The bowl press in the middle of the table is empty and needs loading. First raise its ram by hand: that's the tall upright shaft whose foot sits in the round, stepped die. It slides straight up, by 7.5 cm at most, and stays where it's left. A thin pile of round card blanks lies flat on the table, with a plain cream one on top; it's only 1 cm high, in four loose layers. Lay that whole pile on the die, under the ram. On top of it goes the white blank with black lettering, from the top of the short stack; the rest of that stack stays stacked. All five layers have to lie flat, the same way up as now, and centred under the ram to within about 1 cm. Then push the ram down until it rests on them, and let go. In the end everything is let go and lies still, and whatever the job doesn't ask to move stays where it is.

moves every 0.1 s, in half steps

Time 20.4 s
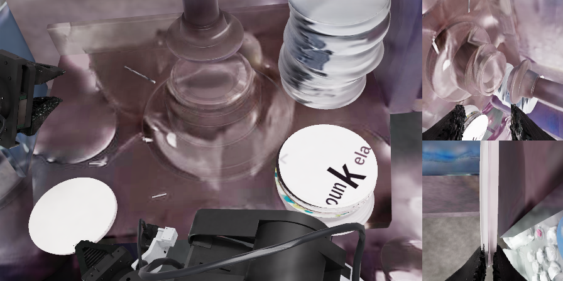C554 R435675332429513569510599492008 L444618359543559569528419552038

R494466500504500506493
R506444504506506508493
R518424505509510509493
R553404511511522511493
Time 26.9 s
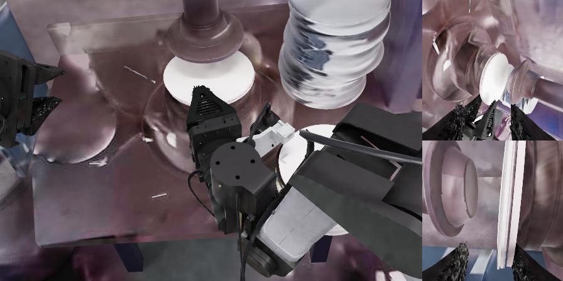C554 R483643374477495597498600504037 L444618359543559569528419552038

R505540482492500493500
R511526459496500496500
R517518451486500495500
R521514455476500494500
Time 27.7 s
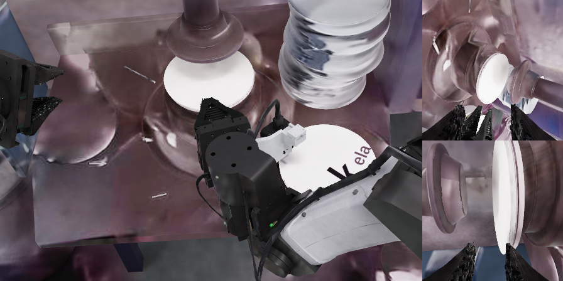C554 R487642368478516596502599485025 L444618359543559569528419552038

R523556479430500476491
R527558476428498476494
R530556472429498478491
R532552466429498478493
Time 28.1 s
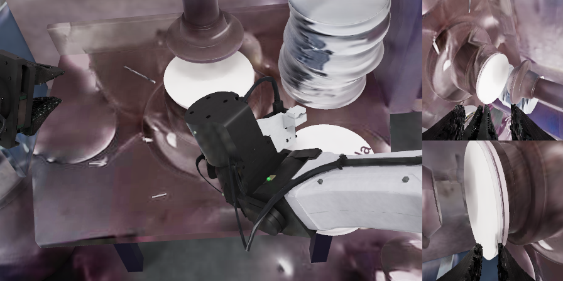C554 R488645369480542588510591459014 L444618359543559569528419552038

R532548462429498480493
R533544458429498480500
R533540458431498480491
R533544458429498480494
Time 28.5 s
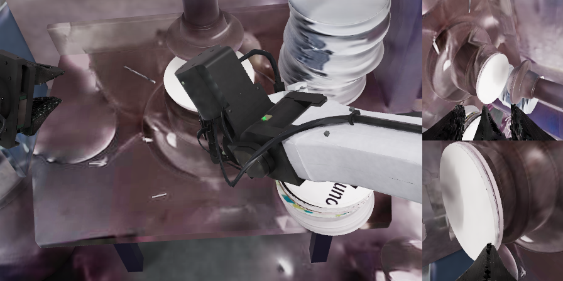C554 R489644369481564575514577438000 L444618359543559569528419552038

R528554470443500482500
R525562478455500483500
R521560485467500486500
R514544493475500490500
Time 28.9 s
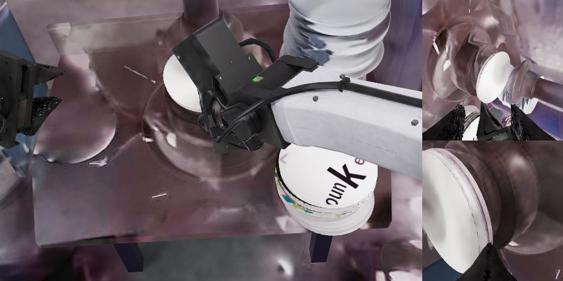C554 R490648371484575564518566427000 L444618359543559569528419552038

R510528495482500493500
R510526495484500493500
R510526493486500493500
R510526493485500491500
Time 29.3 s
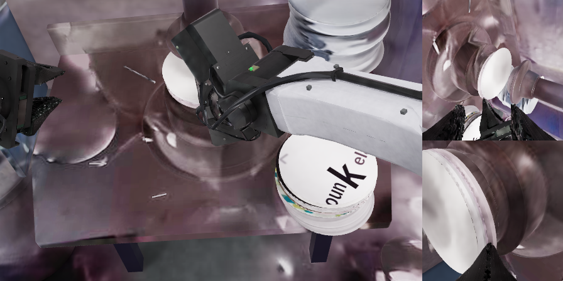C554 R490648373484576563517565426000 L444618359543559569528419552038

R510528495485500491500
R510528495485498491500
R512528495485498491500
R513528489485498491500
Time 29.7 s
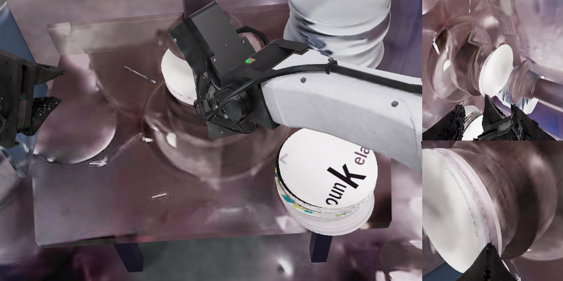C554 R489648376484576563516565426000 L444618359543559569528419552038

R513528485485498491500
R513528479485498491500
R513528479485500491500
R513528479485500491500
R513528479485500491500
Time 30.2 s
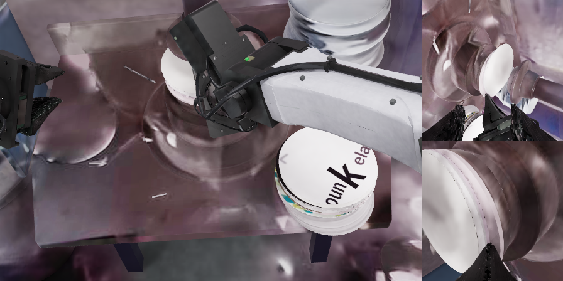C554 R489648376484576563517565426000 L444618359543559569528419552038

R513528479485500491500
R513526481487500491500
R511524483490500493500
R511524485490500493500
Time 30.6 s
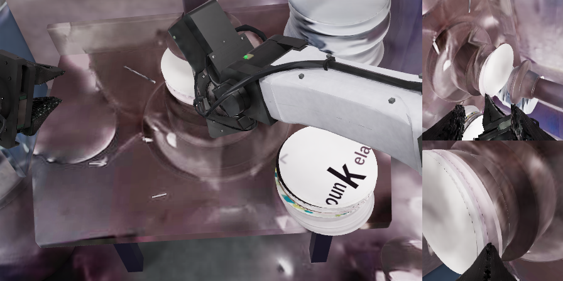C554 R489648376485577562517564425000 L444618359543559569528419552038

R511522485490500495500
R511522485492500495500
R509522487492500495500
R509520487492500495500
R509520487494500494500
R509520489494500494500
R509520489494500496500
R509518489494500496500
R509518489494500496500
R509518489494500496500
R507518490494500496500
R507518490494500496500
R507518490494500496500
R507518490494500496500
R507518490494500496500
R505512492 L511510523510512505494
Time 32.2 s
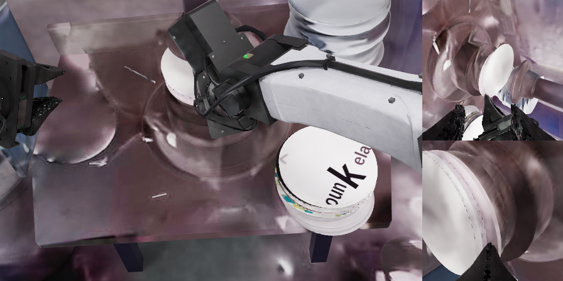C554 R489648376485577562518563425000 L444618359543559569528419552037

R504508494496500498500 L523520547521524511494
R502502498498500500500 L532526566531534514491
R500498500500500500500 L537522578541540517494
R498494502 L537510582549542519491
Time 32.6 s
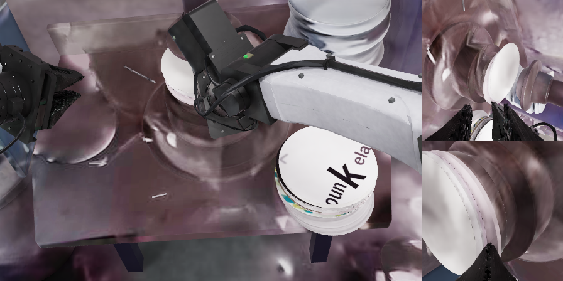C554 R489648376485577562518563425000 L448626367549557566538418542025

R496488504502500502500 L541502584553544519493
R496482504 L543498583555546519490
R494476506 L543498583555546519493
R494468506 L543500579555548519492
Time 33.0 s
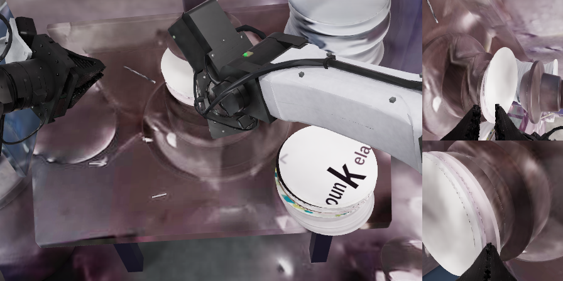C554 R490648375486578560518562424000 L452632379558549565550416519013

R493460508506500504500 L545500579555548519495
R491452509508500505500 L547494579557548518495
R489442509510500507500 L547484583561548518500
R490440493513500509500 L543472575561548518494
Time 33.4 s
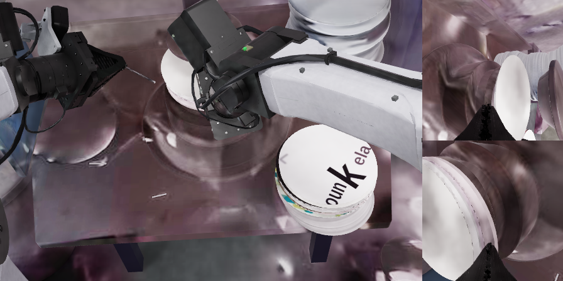C554 R491648373489581557520558421000 L457640390567543560558419494001

R491438479515500511500 L540470564559546516500
R500436470515494511500 L537470548557546516500
R506434470515488509500 L534474538553544515500
R505416492519474511500 L534478534551544515500
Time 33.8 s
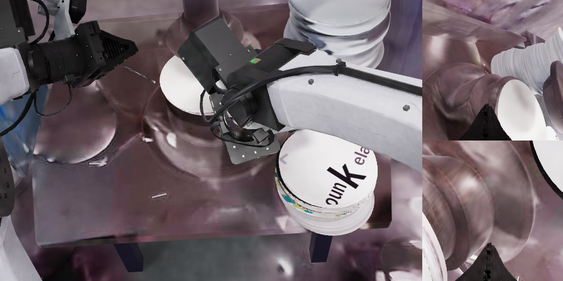C554 R498654363494588547527546416000 L461641397575537555560427467000

R503400512523462513500 L534482532549544513500
R507400522523454511500 L536486528547546513500
R516406527521452509500 L535490522543546513500
R516414525520446507500 L537496518539544512500
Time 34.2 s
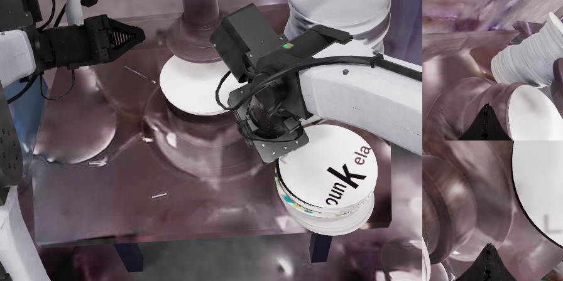C554 R505653361490592538543538418000 L463641404581533548558442443000

R515416523520444505500 L537500514535544512500
R516414525522442505500 L537504512533544512500
R514414527522442505500 L537506510533544510500
R514410531524440504500 L537508508531544510500
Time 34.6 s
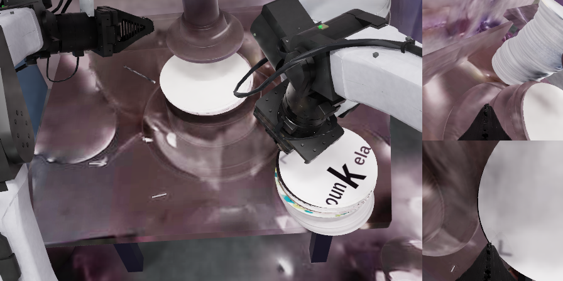C554 R514655356488596523563526427000 L466642410586533539550459424000

R514408537526440504500 L536512506529544508500
R515410541528440502500 L536512504527544508500
R517418541526440500500 L536514500527544508500
R521428541524442499500 L534514492525544508500
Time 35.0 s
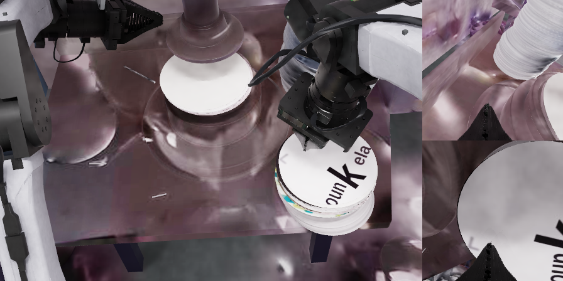C554 R521651354486598513581519444000 L469644416589536529538478410000

R523438541522442497500 L533516488522544507500
R527450540520442495500 L533518480512534501500
R529454540520442495500 L534520474502524496500
R531454542520442495500 L534520470494514492500
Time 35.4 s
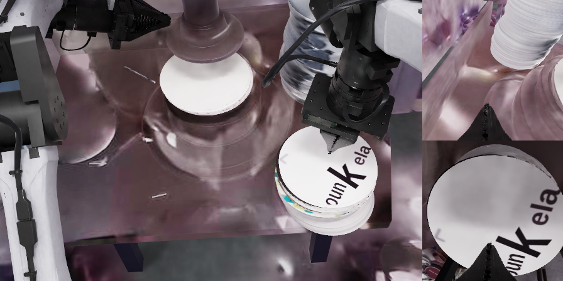C554 R529651351490599502593510465000 L471647417590538520526491404000

R533454544522442495500 L533516478494510492500
R535456544522442493500 L531520482491508491500
R541460544521442491500 L529516486496506492500
R543464545521442487500 L523508491498504492500
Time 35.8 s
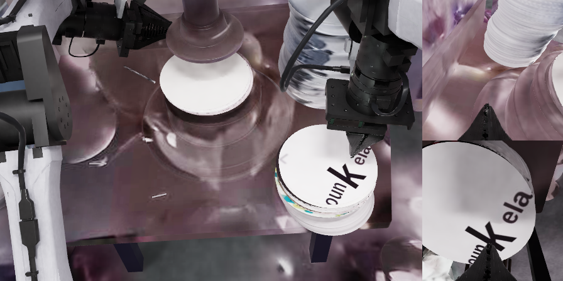C554 R536650349492599491599507488000 L474652415591539517523488404000

R545470549521442485500 L519502491498504492500
R531470554525456488500 L514486495498504492500
R530474558530466492500 L512482493498504492500
R528476562534472496500 L512482493498504492500
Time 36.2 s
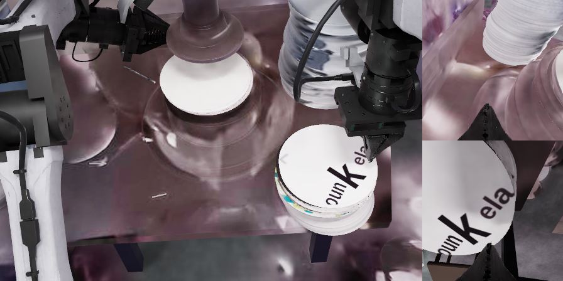C554 R541651347498599485600504508000 L475653415591539517523488403000

R528480566536476496500 L512482493498502492500
R520480565534482496500 L512482495498502492500
R514484563534484496500 L510484495498502494500
R512488565534486498500 L508486496
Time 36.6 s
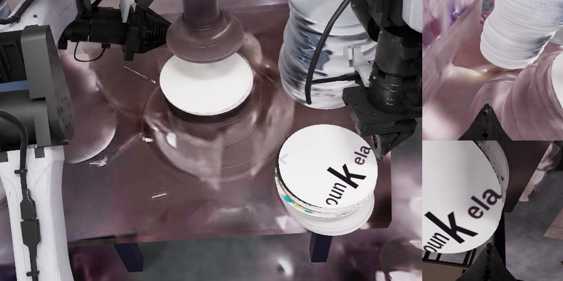C554 R543651348498599485599504515000 L476652415592537516522487403000

R516492565534488498500 L502488498
R518494569536488498500 L500492500
R516496571536488498500 L500494500
R511492575538490498500 L498496500
